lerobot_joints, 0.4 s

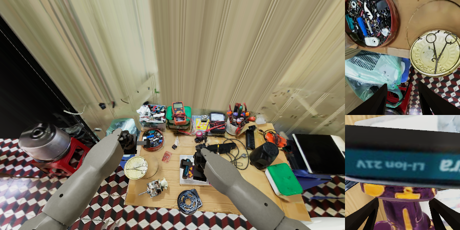R joints -9 -19 42 85 62 -48 78, 434 -70 70, -1 -3 -100, 98 -19 0, 71. L joints 9 37 -27 -92 -50 24 68, 541 291 160, 25 0 -97, -97 -2 -25, 43. Torso joints -275. Base. Camera 159 63 936, 62 1 -79, 0 -100 -2
{"right_j1.pos": -9.3, "right_j2.pos": -18.6, "right_j3.pos": 41.6, "right_j4.pos": 85.1, "right_j5.pos": 62.4, "right_j6.pos": -47.8, "right_j7.pos": 77.8, "right_grip.pos": 79, "left_j1.pos": 9.1, "left_j2.pos": 37.5, "left_j3.pos": -27.4, "left_j4.pos": -91.9, "left_j5.pos": -49.8, "left_j6.pos": 24.1, "left_j7.pos": 68.3, "left_grip.pos": 48, "t1.pos": -275.0, "forward.pos": 0.0, "left.pos": 0.0, "turn_left.pos": 0.0}

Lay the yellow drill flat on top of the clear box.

{"right_j1.pos": -6.9, "right_j2.pos": -15.3, "right_j3.pos": 37.6, "right_j4.pos": 83.4, "right_j5.pos": 66.3, "right_j6.pos": -44.6, "right_j7.pos": 78.2, "right_grip.pos": 33, "left_j1.pos": 9.1, "left_j2.pos": 37.5, "left_j3.pos": -27.4, "left_j4.pos": -91.9, "left_j5.pos": -49.8, "left_j6.pos": 24.1, "left_j7.pos": 68.3, "left_grip.pos": 49, "t1.pos": -275.0, "forward.pos": 0.0, "left.pos": 0.0, "turn_left.pos": 0.0}
